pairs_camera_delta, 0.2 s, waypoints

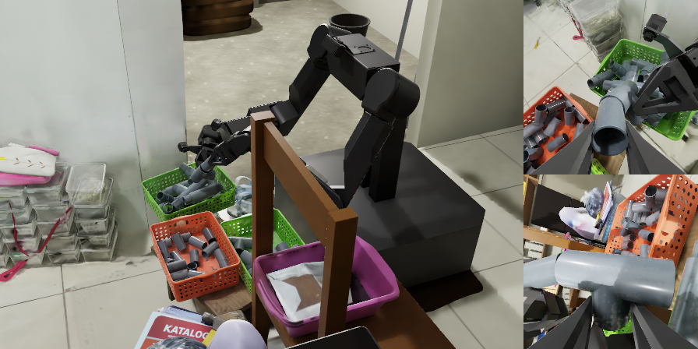R -180 -10 1955, 7 75 -66, -38 63 67, 36. L -155 -45 1868, -72 42 55, 41 -39 83, 29. Camera 1279, 0 -83 -56

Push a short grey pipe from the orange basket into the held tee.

R: position x=+1 y=-1 z=-3 rotation rx=-0.2 ry=+0.0 rz=+0.2 grip=-36 | L: position x=-4 y=+4 z=-4 rotation rx=+2.8 ry=+3.2 rz=-0.3 grip=-28
